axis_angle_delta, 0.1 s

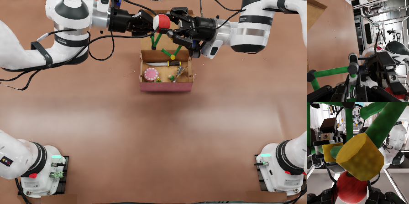R 362 -3 482, -9 95 31, -100 -7 -5, 53. L 403 7 411, 2 -95 -30, -16 -30 94, 14. Camera -121 20 1020, 37 1 -93, -1 -100 -1

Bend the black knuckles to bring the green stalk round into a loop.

right position: -0.8 -0.3 0.3; rotation: -0.44 0.90 0.01 2.2; gripper: 1.3
left position: -1.3 0.0 -0.1; rotation: -0.29 -0.37 -0.88 1.7; gripper: 0.0
